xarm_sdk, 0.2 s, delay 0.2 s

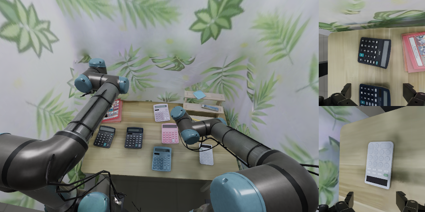R 394 -215 123, -1 -56 -83, 0 83 -56, 74. L 482 361 244, -22 0 -98, 98 0 -22, 88. Camera -65 48 986, 63 0 -77, 3 -100 2
right.set_servo_cartesian([393.8, -214.8, 123.0, -145.7, -0.4, 179.9])
right.set_gripper_position(722)
left.set_servo_cartesian([481.8, 360.6, 243.8, -167.4, -0.1, 89.7])
left.set_gripper_position(850)

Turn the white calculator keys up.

right.set_servo_cartesian([409.7, -268.4, 234.5, -166.1, -0.5, 179.9])
right.set_gripper_position(847)
left.set_servo_cartesian([481.9, 360.5, 243.8, -167.4, -0.2, 89.7])
left.set_gripper_position(847)
